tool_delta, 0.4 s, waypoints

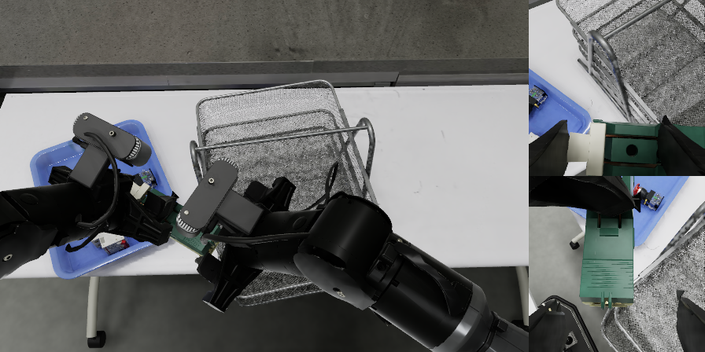R -50 454 193, -52 78 36, 49 -8 87, 73. L -149 445 248, 32 76 57, 87 0 -49, 57. Camera 751, 0 85 53, 100 0 0

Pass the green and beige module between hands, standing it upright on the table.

R509495532500501502499 L500500500500500500460
